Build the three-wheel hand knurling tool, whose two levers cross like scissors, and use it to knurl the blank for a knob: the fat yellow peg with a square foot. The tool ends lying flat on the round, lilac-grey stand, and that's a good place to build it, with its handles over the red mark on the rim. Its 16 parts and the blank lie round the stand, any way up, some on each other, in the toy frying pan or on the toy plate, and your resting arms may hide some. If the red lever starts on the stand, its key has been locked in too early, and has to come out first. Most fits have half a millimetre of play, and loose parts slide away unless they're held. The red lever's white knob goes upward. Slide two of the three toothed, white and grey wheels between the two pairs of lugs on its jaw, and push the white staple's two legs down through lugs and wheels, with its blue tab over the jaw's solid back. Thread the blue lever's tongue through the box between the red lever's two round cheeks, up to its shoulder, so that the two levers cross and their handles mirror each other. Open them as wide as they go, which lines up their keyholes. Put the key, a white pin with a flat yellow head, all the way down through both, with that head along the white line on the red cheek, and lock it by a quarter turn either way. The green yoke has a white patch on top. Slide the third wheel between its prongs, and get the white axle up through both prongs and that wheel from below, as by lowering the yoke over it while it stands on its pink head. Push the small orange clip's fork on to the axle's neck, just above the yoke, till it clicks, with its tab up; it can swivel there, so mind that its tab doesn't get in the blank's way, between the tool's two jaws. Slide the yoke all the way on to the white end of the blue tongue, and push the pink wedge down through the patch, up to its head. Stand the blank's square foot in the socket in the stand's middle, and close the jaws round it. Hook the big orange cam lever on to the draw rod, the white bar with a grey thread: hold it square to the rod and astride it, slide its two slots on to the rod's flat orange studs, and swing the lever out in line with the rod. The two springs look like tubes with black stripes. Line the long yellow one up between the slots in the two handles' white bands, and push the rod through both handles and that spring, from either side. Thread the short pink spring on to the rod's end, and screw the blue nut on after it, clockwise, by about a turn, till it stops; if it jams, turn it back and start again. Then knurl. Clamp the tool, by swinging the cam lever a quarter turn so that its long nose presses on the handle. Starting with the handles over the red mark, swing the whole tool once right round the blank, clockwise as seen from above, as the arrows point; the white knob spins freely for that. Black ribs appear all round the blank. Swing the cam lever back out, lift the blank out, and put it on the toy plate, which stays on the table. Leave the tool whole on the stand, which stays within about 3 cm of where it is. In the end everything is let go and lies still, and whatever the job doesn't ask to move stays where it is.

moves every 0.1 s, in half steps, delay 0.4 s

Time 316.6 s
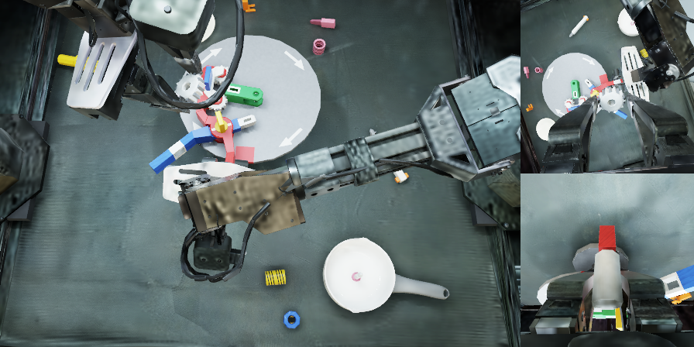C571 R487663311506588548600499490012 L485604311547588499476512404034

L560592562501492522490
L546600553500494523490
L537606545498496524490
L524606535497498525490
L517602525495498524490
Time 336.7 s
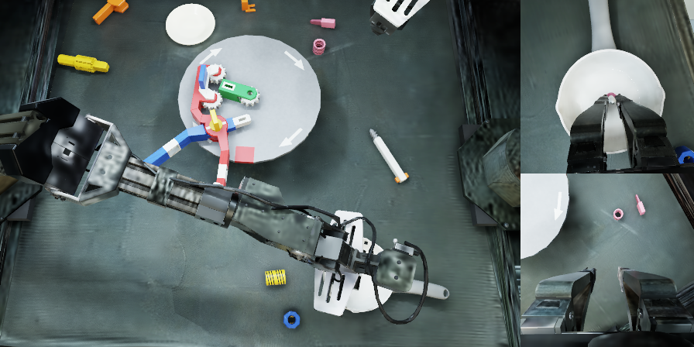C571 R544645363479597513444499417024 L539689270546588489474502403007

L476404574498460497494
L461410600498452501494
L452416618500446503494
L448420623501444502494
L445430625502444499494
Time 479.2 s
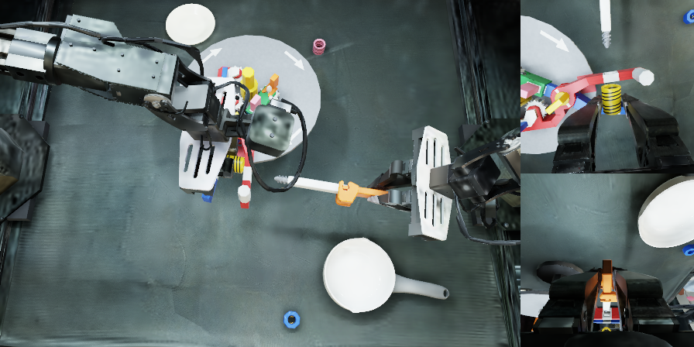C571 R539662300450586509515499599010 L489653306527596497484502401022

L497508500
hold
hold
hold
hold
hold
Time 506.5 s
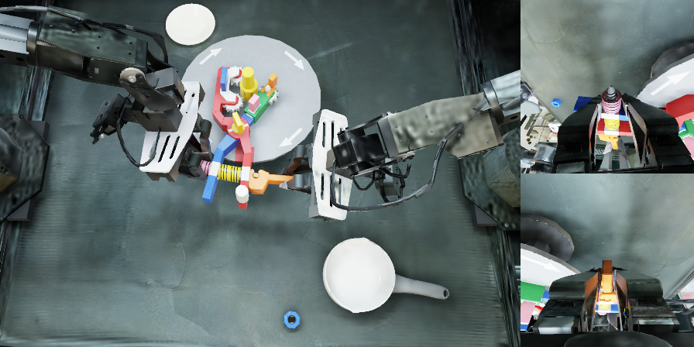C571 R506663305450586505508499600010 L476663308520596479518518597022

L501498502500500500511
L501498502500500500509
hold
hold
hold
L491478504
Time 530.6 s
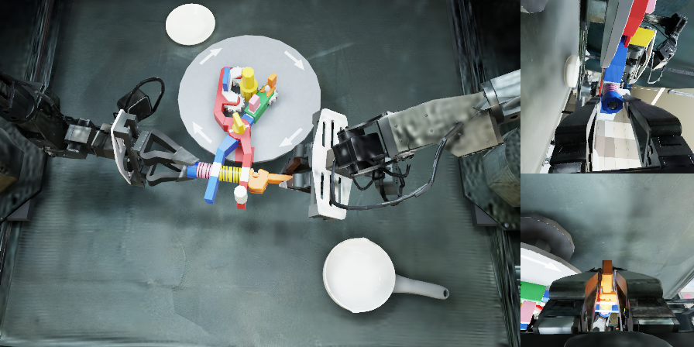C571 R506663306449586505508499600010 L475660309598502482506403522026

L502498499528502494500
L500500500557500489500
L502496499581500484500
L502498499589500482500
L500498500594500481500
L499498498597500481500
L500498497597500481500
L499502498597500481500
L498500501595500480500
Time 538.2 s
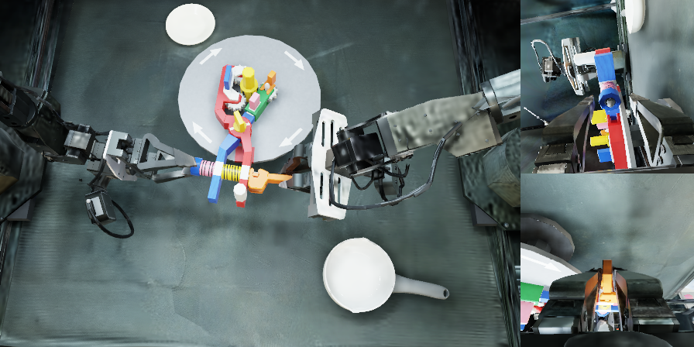C571 R505663306450586505509499600010 L475661308598500480498600494042

L501494502395498520500
L501496504395498520500
L501494504397498521500
L501496504411498518500
L502494506423498514500
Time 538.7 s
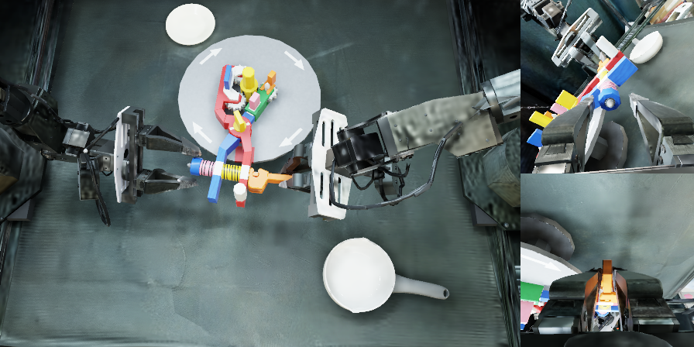C571 R505663306450586505509499600010 L475660307598500480483557420042

L501494504440498511500
L502494506452498509500
L502494506472498503500
L503496508490498500500
L502496506
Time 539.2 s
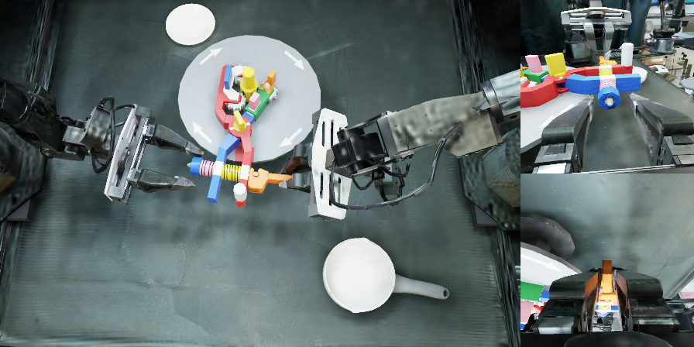C571 R505663306450586505509499600010 L475660307598501481481488403042

L502494506
L502496506
L502496506
L502496506
L502496503
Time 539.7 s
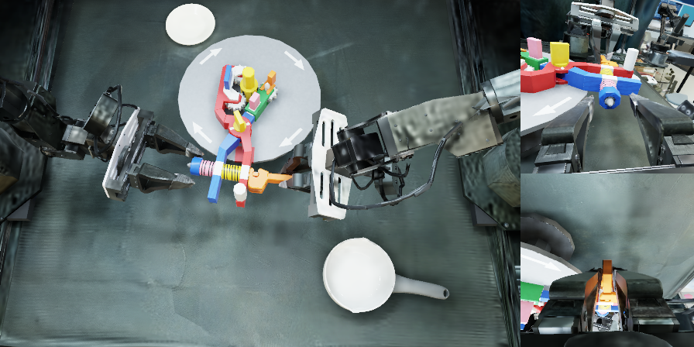C571 R505663306450586505509499600010 L475660308598501481482476405042

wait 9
L499502498
L500502500500500500495
L500502500500500500495
L500502500500500500494
L500504500501500502494
L499504498501500502494
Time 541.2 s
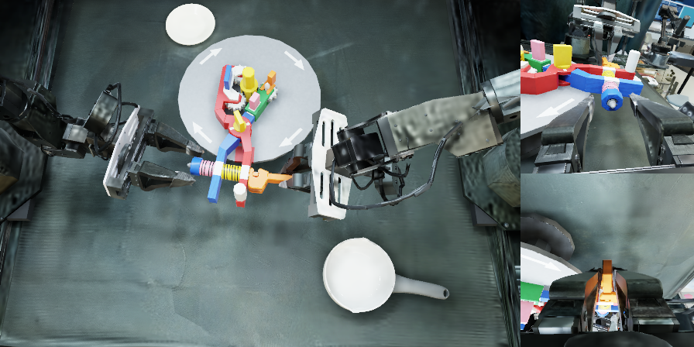C571 R505663306450586505509499600010 L475659308598500482482476404040

L500506500501500502494
L500502497500500500494
L500502500500500500494
L500500497500502500494
L500500497500502500494
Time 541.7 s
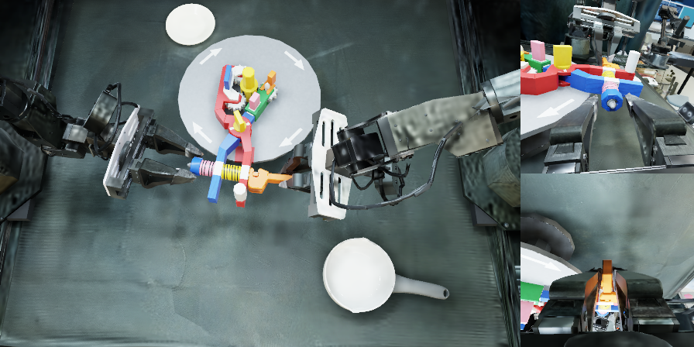C571 R505663306450586505509499600010 L475659308598500482482476404031

L500500500500500500495
L500500500500500500495
L500500500500500500507
hold
hold
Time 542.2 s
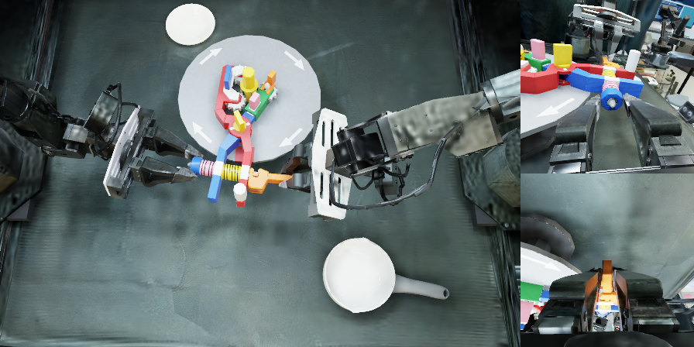C571 R505663306450586505509499600010 L475659308598501481482476404026

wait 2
L500500500522500496500
L500500500541500491500
L499500498553500490500
L499502498556500490500
L499502498548500491500
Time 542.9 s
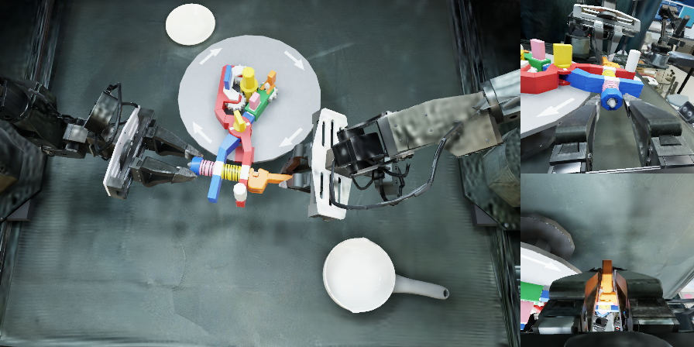C571 R505663306450586505509499600010 L475659308598501481482481404026

L499502498542500493500
L499502498525500496507
L499502498512500499500
hold
hold
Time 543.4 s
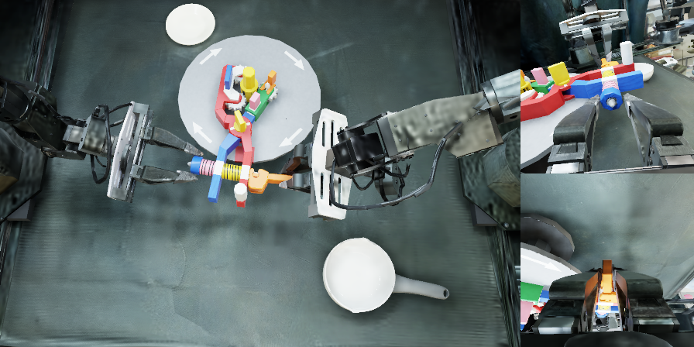C571 R506663306450586505508499600010 L475659308598500481482521404028

hold
hold
L499502498498500501514
L499502498498500501511
L498502501500500500505
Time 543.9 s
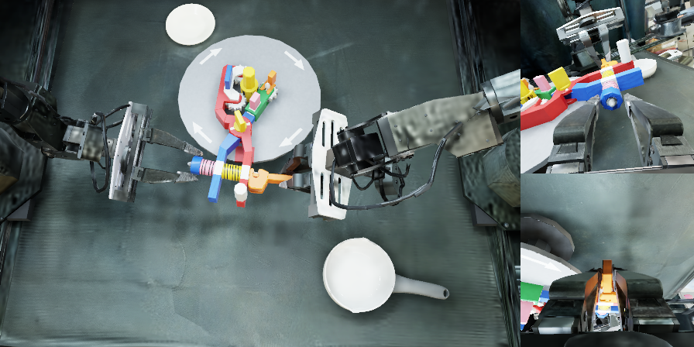C571 R506663306450586505508499600010 L475659308598500481482525405028

hold
hold
hold
L484492502
L469486506
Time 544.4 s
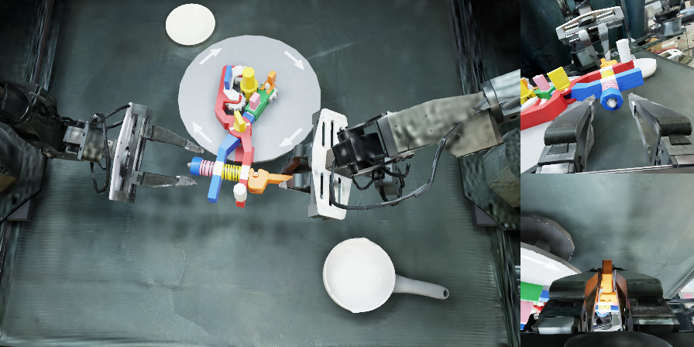C571 R505663305449586505508499600010 L475660308598500481482526405038

L467474510
L473470513497496500500
R501500494500514500491 L478464514493492500500
R504502489502528499491 L481458515490490503500
R505500484502536499491 L479452521480486507500
R505500484503538500491 L475450527471482512500
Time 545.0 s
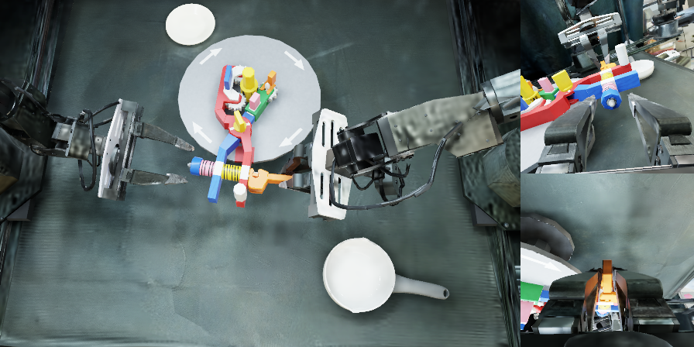C571 R505663305449586505508499600010 L471656308598499481482526405038

R503500485504538499491 L474456535461476518500
R501500484504540499491 L472462539453474521500
R500502487504540499491 L470468543441470525500
R500502487503542500491 L469474549432468527500
R501502489502542499491 L474474548427466526500
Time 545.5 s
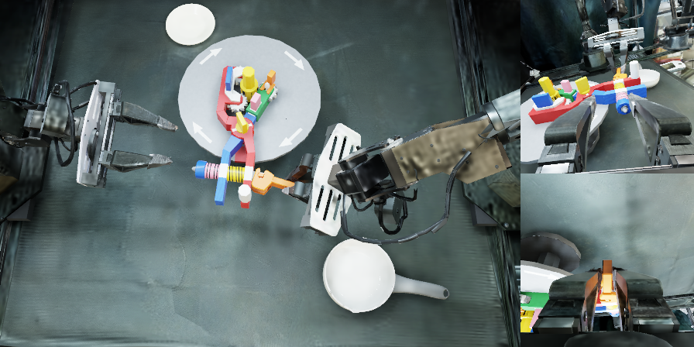C571 R508663303453586518536500593010 L466645314600503493492508401038

R499500488503542498491 L476474548427466526500
R499500488503542498491 L478478550425464527500
R499502488502544499491 L478478550428462528500
R497500490503544500491 L478480550429462526500
R497500490503544500491 L478480550429460526500
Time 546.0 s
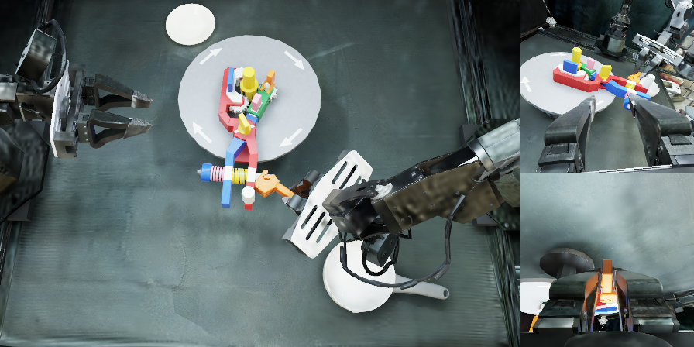C571 R508663299462586532564499577010 L459640323597524510519458411038

R497500492502544499491 L478482547429458526500
R494500492502544499491 L478484547431458528500
R491500494502546499491 L478486547432460527500
R488498494500546500491 L478488547431460528500
R488498497500546500491 L475488547429458526500
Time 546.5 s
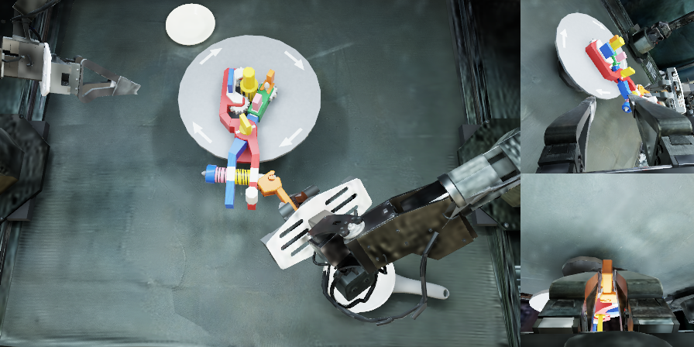C571 R508663297474586544585499552010 L452638334584552516554427458038

R486498498500546500491 L475490547428458525500
R484498499500546500491 L474492545427460523500
R484498502500546500491 L474492548429460522500
R486498501499544498491 L470494550427460520500
R487498503499542498491 L469492552426462519500
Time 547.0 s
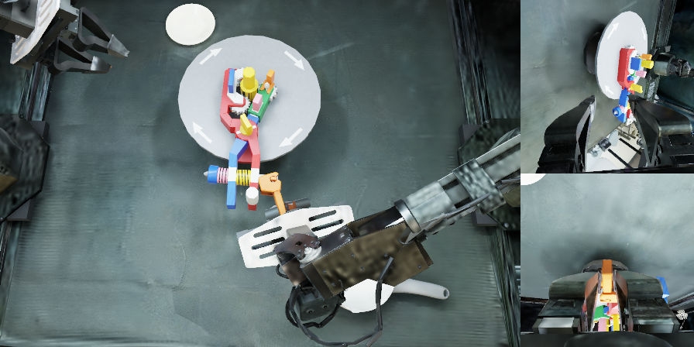C571 R505663295490586550598499521010 L446638343566575505573434519038

R490498503500528500491 L466494554425462514500
R495498504500514500491 L463494556426462512500
R498498501500506500491 L465494552440468508500
R502496503 L468494547452474504500
R502498503 L482492529473486501500
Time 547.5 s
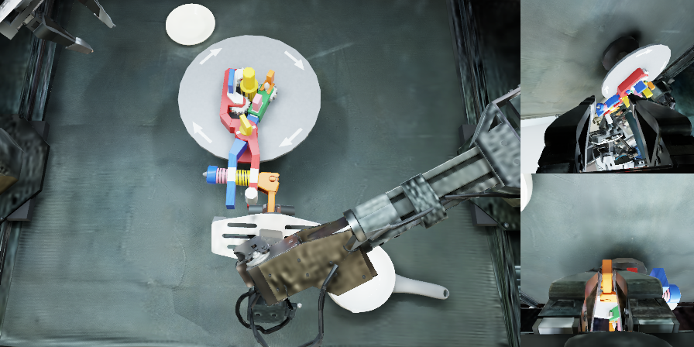C571 R502663295506586551600499491010 L438639353555581478567473569038

R502498503 L492490516489494499500
L500490507
L502490506
L502490506
L500490507
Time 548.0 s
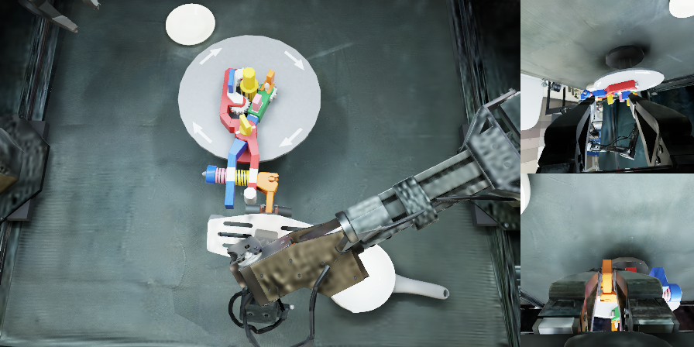C571 R502663295506586551599499490010 L432641361556574463555500584038

L499492506
L500496503
hold
hold
hold
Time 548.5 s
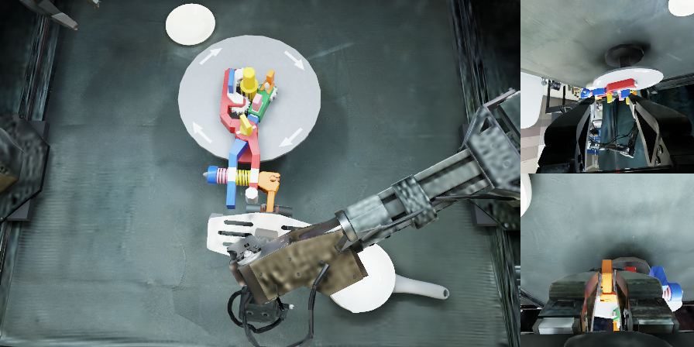C571 R502663295507586551599498489010 L432639361557573463555500584038

hold
hold
R498500501500500500514
R498500501500500500508
R499500498500500500505
R498500497
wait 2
R500482487
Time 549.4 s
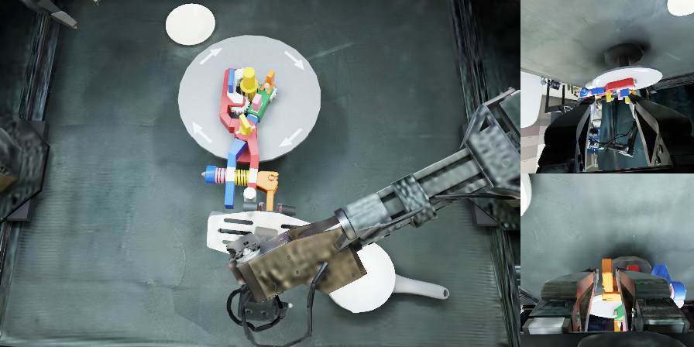C571 R502663295508586551599498488018 L432639361557573463554500584038

R499462476
R499458473
R504466472
R505472474497494502500
R506474478495494506500
R509468483491498512500
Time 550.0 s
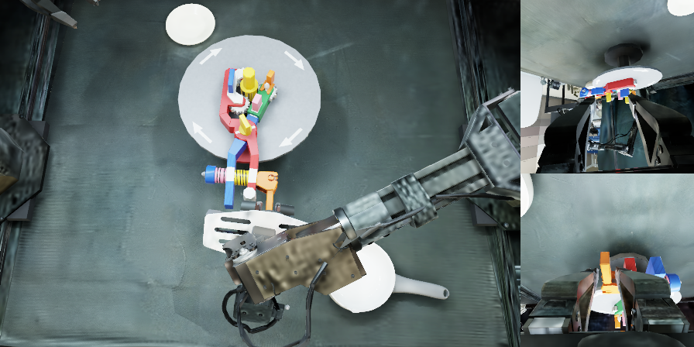C571 R502658294508586551599499486018 L432639361557573463554500584038

R514458482488500517500
R516450485479506526524
R516444485471512535524
R511446491461524545514
R509454498453532551500
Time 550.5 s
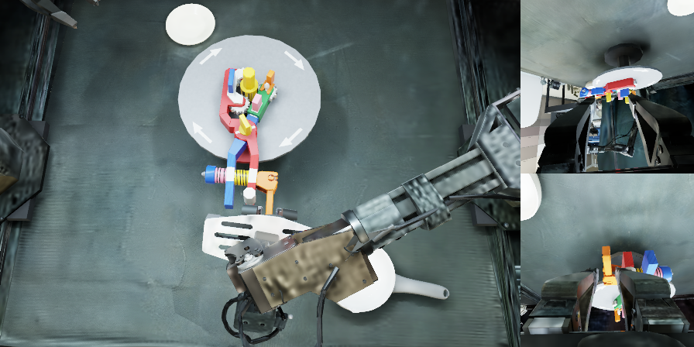C571 R502653291504588547599504486018 L432639361557573463554500584038

R504468512449542549500
R499478516447548546500
R498490517446550541500
R495494516446552539500
R492502516446554534500
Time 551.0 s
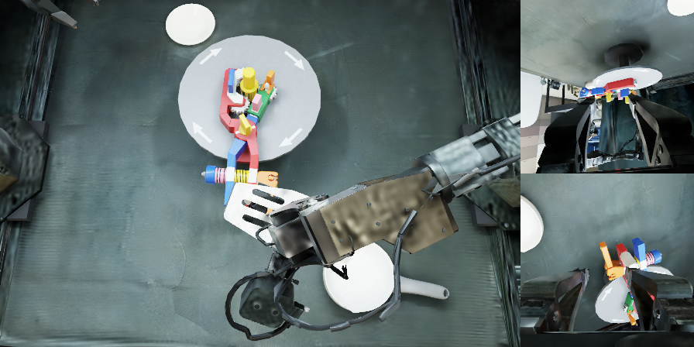C571 R504644290480595522588528461041 L432639361557573463554500584038

R489510519446556531500
R486516518446556529500
R483520518445556527500
R481528512455544520500
R479532506465536514500
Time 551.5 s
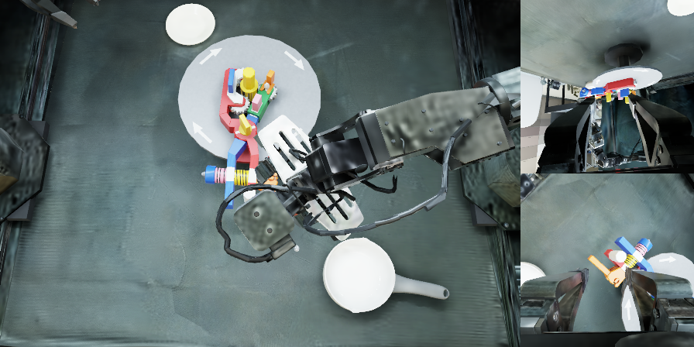C571 R502643294456590497554523419041 L432639361557573463554500584038

R480536497480520507500
R481542495491508502500
R482548493
R482548493
R489536496
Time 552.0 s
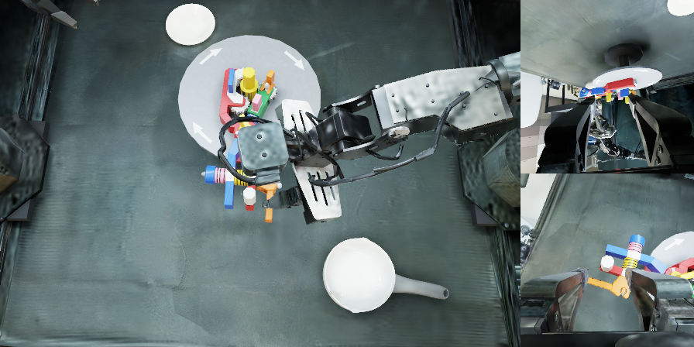C571 R497647296440579487522501402041 L432639361557573463554500584038

R496522498
R499514498
R502512499
R502512499
R502512499
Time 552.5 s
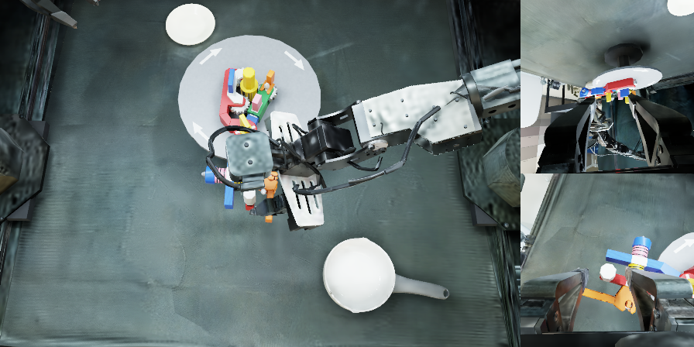C571 R494653295440579487521500402041 L432639361557573463554500584038

R502512499
R502508499
hold
hold
hold
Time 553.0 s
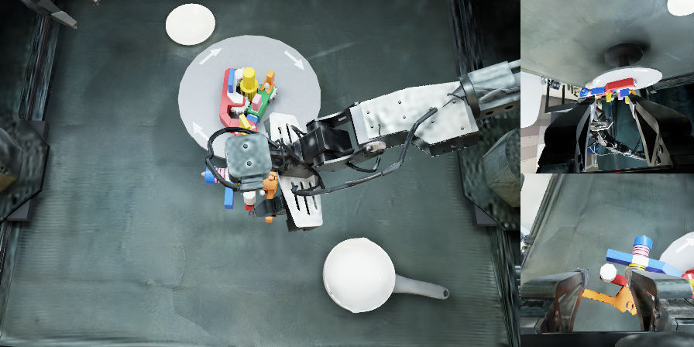C571 R494654295441579487521500402041 L432639361557573463554500584038

hold
R496502498
R492500499
R493500498500500500460
R492494499500498503460
R493490498500498503473
R493492498500500503483
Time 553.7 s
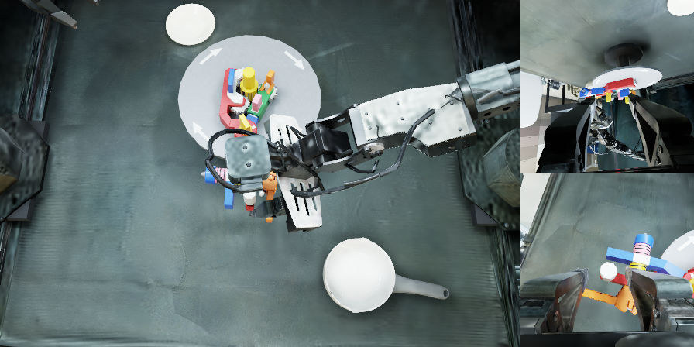C571 R494655295442580487521499402041 L432639361557573463554500584038

R493492498500500503483
R493490498500498503483
R494492499
R495492496
R498492497
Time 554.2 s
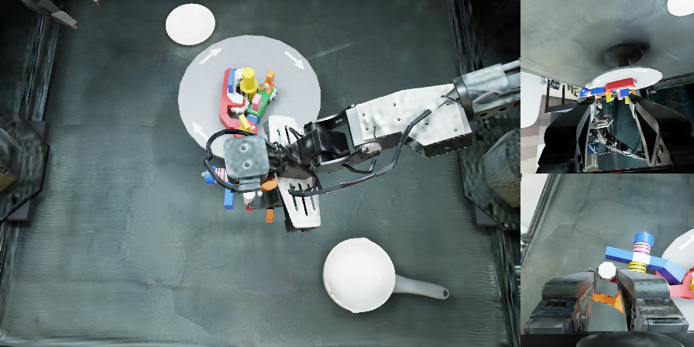C571 R493656295442580487521499402017 L432639361557573463554500584038

R496492498
R499496498
R499494498
R499494498
R499494498
R499494498
R499496498
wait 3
R474498499500502500490
R449498499
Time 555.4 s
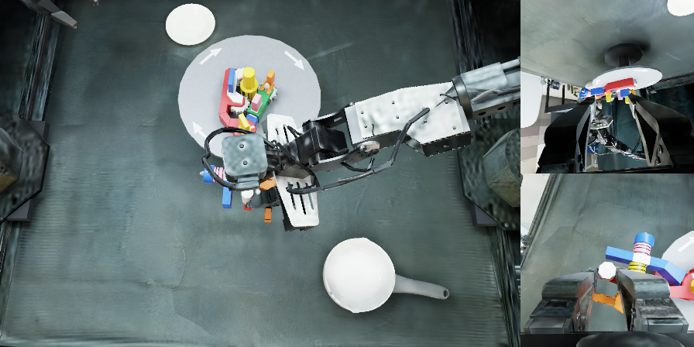C571 R493655295441580486521498402017 L432639361557573463554500584038

R430500503500504500490
R424502506500506500490
R422502510500506500490
R423504514500508500490
R425500520500508500490
R428502525499510498490
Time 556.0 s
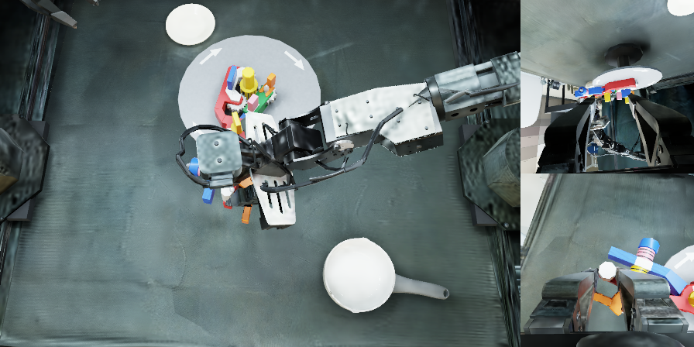C571 R482655296441580488519499402017 L432639361557573463554500584038

R431498528497510500490
R434498535498510501490
R436496539498510501490
R440498541496512501490
R446496544496512501490
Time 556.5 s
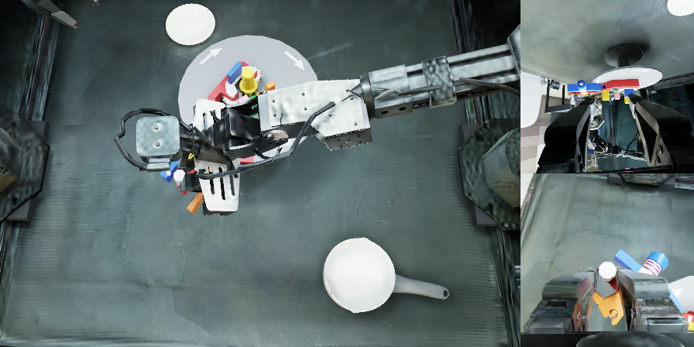C571 R466655303441580493512500401017 L432639361557573463554500584038

R450496546497512502490
R455496550497512502490
R457496553496512501490
R461496555496514501490
R467494558497514502490
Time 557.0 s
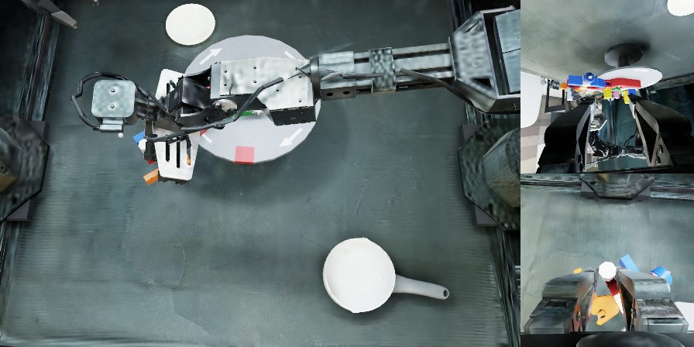C571 R453656316440580498504501400017 L432639361557573463554500584038

R472492562495514504490
R477492565495514504490
R485494572495516504490
R489494574497516502490
R495492579497516502490
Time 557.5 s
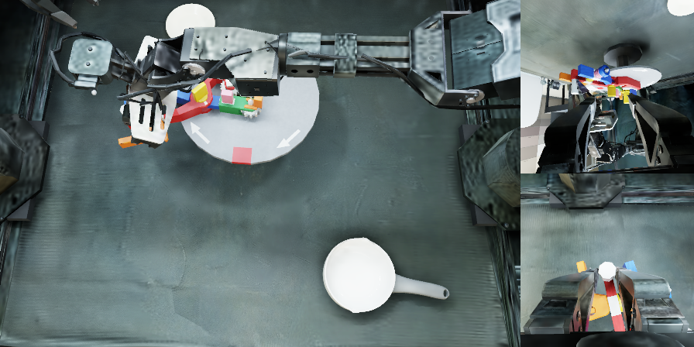C571 R446656331441580504495501400017 L432639361557573463554500584038

R502492582497518502490
R510492586498518504490
R516490593498520504490
R526494596497520502490
R531496597497520502490
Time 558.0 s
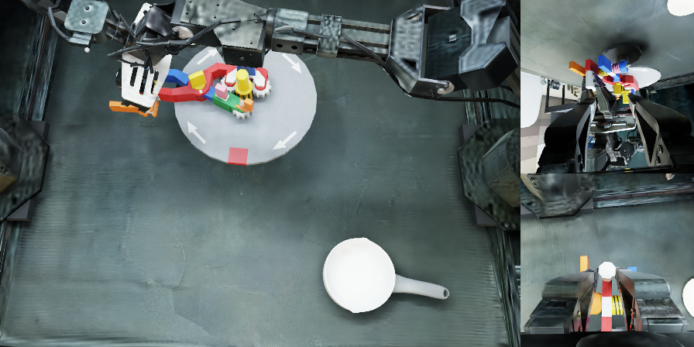C571 R443656345441581508487501401017 L432639361557573463554500584038

R540494595497520502490
R550494598500522503490
R562492601498522501490
R566494596500522500490
R554494574497518500490
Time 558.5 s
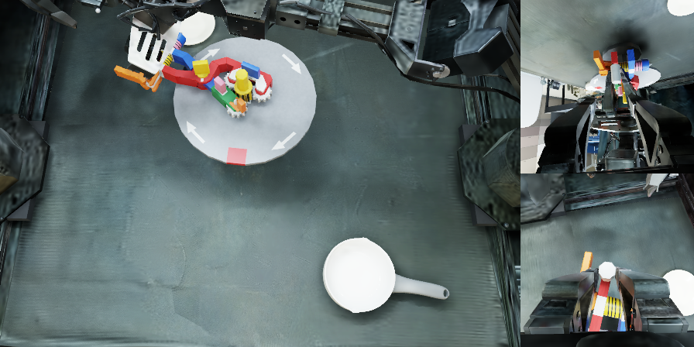C571 R446656359441580513478499402017 L432639361557573463554500584038

R550494555497514500490
R549494551497514500490
R549496548499514498490
R544494542500512500490
R537494532499510498490
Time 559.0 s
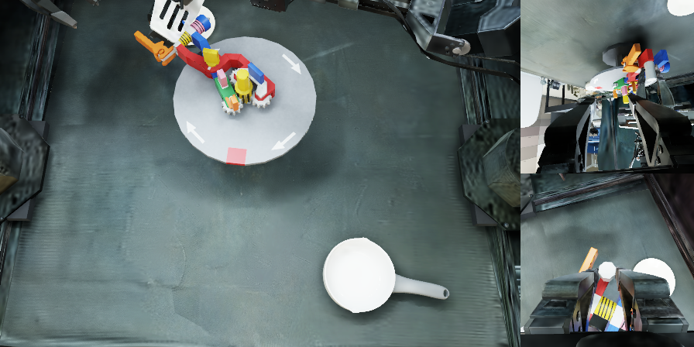C571 R454656372442579518469499405017 L432639361557573463554500584038

R532494526497508500490
R532494526497510500490
R532494526497510500490
R532494526497510500490
R534494524497508500490
